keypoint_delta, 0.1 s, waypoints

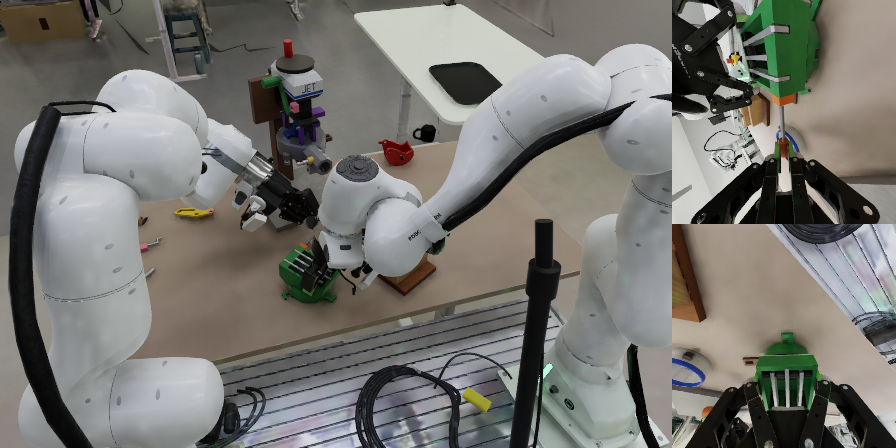R -40 795 713, -22 97 14, -53 0 -85, 73. L -37 757 856, 77 61 -20, -53 77 35, 15. Camera 834, 0 66 75, 100 0 0

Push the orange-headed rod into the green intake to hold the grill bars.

R500500500479500467521500535 L497502495509487498494510508
